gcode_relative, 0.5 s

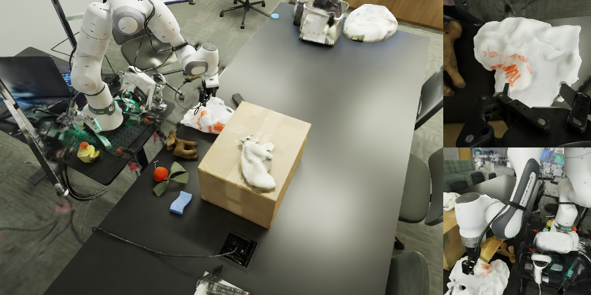R 365 391 162, -3 -2 -100, 5 100 -2, 88. Camera 1049 -654 1341, -31 53 -79, 86 50 0

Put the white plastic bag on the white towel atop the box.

G91 G1 X-3.8 Y-11.2 Z-10.5 A-0.2 B0.1 C0.8 S87.9
